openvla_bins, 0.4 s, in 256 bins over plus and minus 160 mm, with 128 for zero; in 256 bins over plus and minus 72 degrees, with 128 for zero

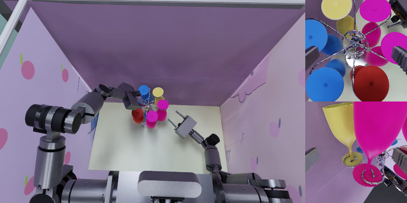R 145 103 1190, -73 -65 18, -66 64 -39, 78. L -69 -12 1020, 53 14 83, 40 83 -39, 77. Camera 1330, -1 -42 -91

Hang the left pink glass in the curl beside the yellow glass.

done
